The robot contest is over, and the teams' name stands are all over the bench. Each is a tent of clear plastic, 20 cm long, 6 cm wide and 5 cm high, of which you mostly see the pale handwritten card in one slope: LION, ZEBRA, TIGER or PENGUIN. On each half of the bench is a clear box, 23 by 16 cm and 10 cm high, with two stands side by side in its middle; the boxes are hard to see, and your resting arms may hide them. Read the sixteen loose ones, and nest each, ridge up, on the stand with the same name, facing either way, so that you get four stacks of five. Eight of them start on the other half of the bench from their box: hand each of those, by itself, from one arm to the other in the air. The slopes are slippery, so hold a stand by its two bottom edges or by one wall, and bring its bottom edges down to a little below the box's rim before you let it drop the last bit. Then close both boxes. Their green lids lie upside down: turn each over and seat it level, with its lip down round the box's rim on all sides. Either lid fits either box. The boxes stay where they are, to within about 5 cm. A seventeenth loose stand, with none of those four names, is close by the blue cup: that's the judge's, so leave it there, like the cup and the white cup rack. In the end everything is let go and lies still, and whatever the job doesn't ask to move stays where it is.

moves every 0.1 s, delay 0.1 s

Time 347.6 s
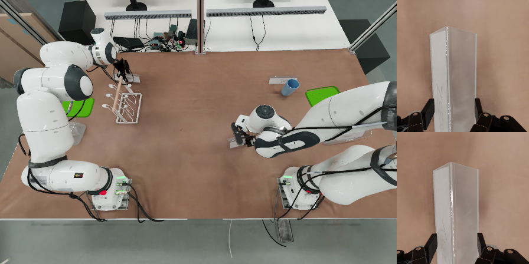C569 R567725322502600499474502597060e620568278 L366727441501600500513500599060e373609333

R510422509 L489427494
R518441516501500502490 L478441488
R525459524 L471456484
R529474529 L467469482
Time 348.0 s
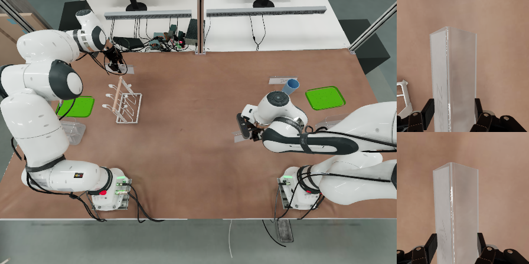C569 R570702325502600500476500597060e637565260 L364705440502600500513500599060e372599327

R534488533499500502490 L462482480
R537496535 L458490479
R538500536 L456494478
R540500537500499500490 L455496478
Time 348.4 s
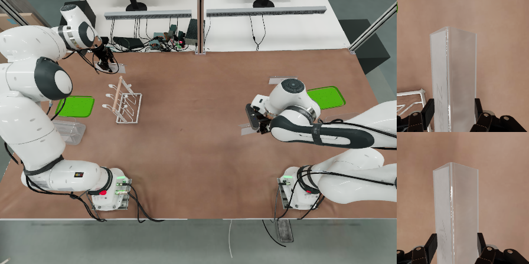C569 R579697333499600499478500598060e642565255 L353699434501600499513501599060e370592322

R541500537 L455497479
R540500536 L456497481
R542499536501498499490 L456498482
R543499536 L456498482
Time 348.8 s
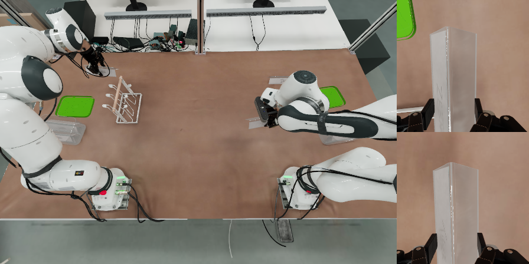C569 R590697341499600499480501598060e642565256 L340698426501600497513502599060e366589318

R543499536501499499490 L457498483503499501490
R544499535 L458497482503499501490
R546500534 L458497481503499501490
R547501532500498498490 L460497480503500501490
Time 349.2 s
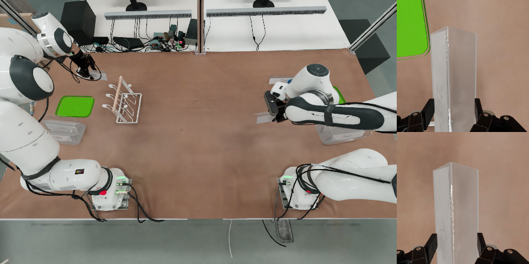C569 R601696348498600500481500598060e643565256 L328698418501600497512503599060e363586314

R549501530 L460497478503500501490
R551502529499499498490 L461496477503500501490
R551503528 L462496477503500501490
R553504526 L463496475503500501490
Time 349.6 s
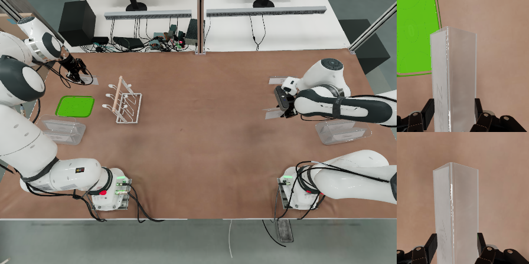C569 R614695354498600500483499599060e644565257 L316698410501600497513503599060e360583311

R554504525499499497490 L463496474503499501490
R555505523499499497490 L465496474503499501490
R556505521499499497490 L466495472503499501490
R558506520499498497490 L467495470503500501490
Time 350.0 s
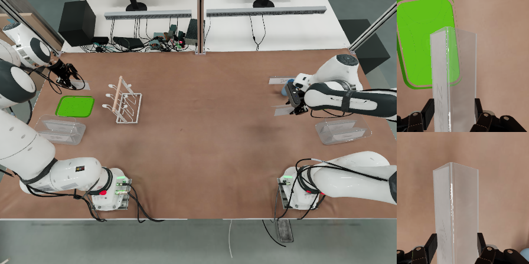C569 R627694358497600501485499599060e645565257 L306698400501600497512503599060e358580306

R558506518499498496490 L468495470504500501490
R559506515499498496490 L469495468504500501490
R560506513498498496490 L471495466503500502490
R560505512498498497490 L473494466503500502490
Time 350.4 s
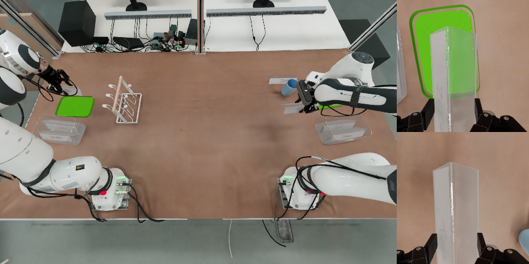C569 R641694361497600501486498599060e646565257 L297697388502600497512503599060e356577301

R562505509498497497490 L474494465503500502490
R563505507498497496490 L474493463503500502490
R563505505498497496490 L475493463503500503490
R563505502498497496490 L476493461503500503490
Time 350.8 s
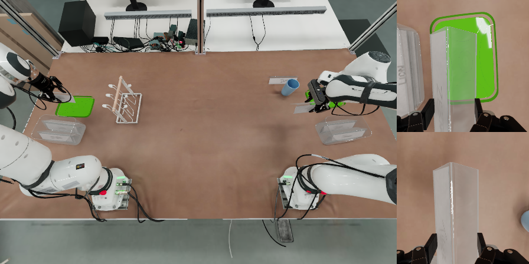C569 R655694361496600501486498599060e647566257 L291697376503600498512502599060e355574294

R563505499498497496490 L477493460502500504490
R563505498498497496490 L478493459502501504490
R563505495498497496490 L479492458501501504490
R564505492498497496490 L479492456501501505490
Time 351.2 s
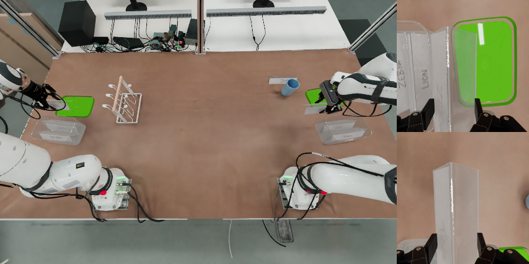C569 R668693359496600502486498599060e649566257 L287697363505600499511501599060e355571287

R563505491498497495490 L480491456501501505490
R563505488497497495490 L482491456501501505490
R563504487497497496490 L483491455501501505490
R563504486497497496490 L484490456502501505490
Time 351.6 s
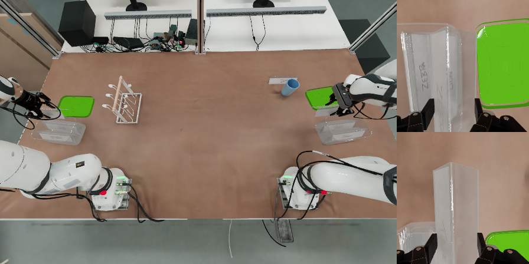C569 R682693355496600502486497599060e650566256 L285697349505600499511501599060e356569279

R565504485497497496490 L484496456502501505490
R565504483497498495490 L485501457502501505490
R564504482497498495490 L485506459501501506490
R563510482496497495490 L486518470501501506490
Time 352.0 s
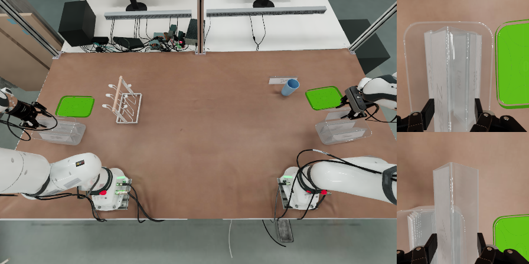C569 R695693351496600503486496599060e651566256 L284698335505600499510500599060e358567271

R563516483496497495490 L486527480501502506490
R561520484496497495490 L486533488500502505490
R550529491497498495490 L485529494500501505490
R539535497497498495490 L482522499500500504490
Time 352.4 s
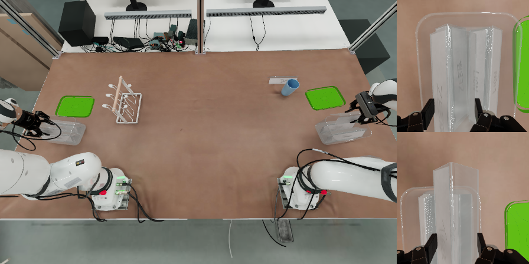C569 R707696345496600502486497599060e652566259 L285706327504600500512499599060e357567270

R530537501497498495490 L481515503500500504490
R525535503497498495490 L480510504500500504490
R523531502497498495490 L481506505500500504490
R523523501497498495490 L481503506501500504490
